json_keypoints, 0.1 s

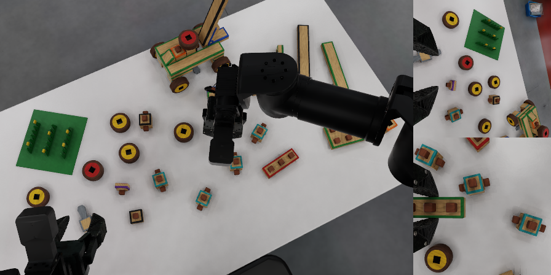R 488 -177 67, 0 1 -100, 52 85 0, 31. L 411 176 203, 58 -21 -79, -34 -94 0, 48. Camera 221 -8 1004, 28 -13 -95, -43 -90 0
{"right": {"points": [488.3, -178.1, 187.0, 475.0, -199.2, 66.9, 501.5, -155.6, 67.1]}, "left": {"points": [341.9, 201.3, 297.8, 399.8, 144.6, 203.0, 422.9, 208.2, 203.2]}}

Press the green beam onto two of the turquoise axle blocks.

{"right": {"points": [473.9, -199.5, 195.8, 471.1, -209.3, 75.8, 478.3, -190.7, 75.8]}, "left": {"points": [341.9, 201.4, 297.8, 399.9, 144.9, 203.1, 422.8, 207.8, 203.2]}}
